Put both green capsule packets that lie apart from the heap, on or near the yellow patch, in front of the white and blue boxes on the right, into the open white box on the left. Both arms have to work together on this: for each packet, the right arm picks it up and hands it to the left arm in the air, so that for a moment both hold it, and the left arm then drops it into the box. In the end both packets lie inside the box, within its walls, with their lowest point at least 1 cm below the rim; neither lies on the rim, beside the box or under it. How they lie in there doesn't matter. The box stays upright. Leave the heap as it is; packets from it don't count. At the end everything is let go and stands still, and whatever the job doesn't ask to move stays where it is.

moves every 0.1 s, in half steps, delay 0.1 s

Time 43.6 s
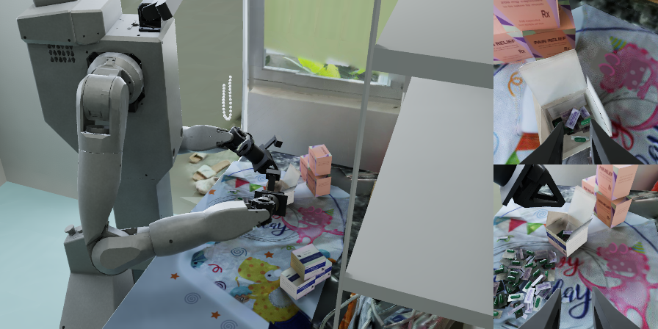C534 R521782621521544587597500476025e404777554 L525793671569572511516499401022e388781698

hold
hold
hold
hold
hold
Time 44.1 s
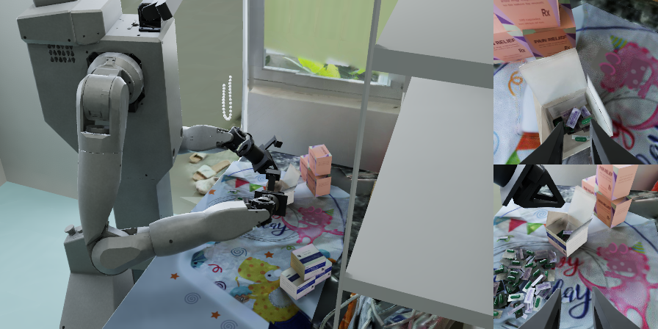C534 R521782621521544587597500476025e404777554 L525793672569572511516499401022e388781698

hold
hold
hold
hold
hold
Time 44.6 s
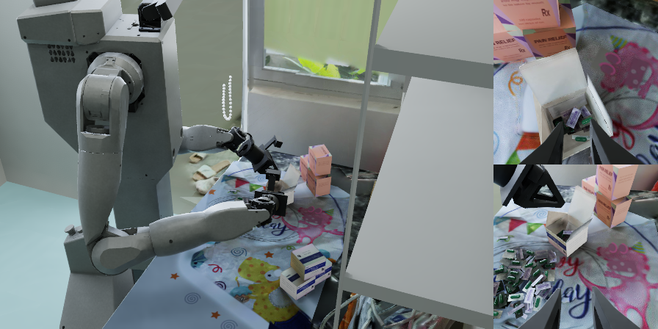C534 R521782621521544587597500476025e404777554 L525794672569572511516499401022e388781698

done
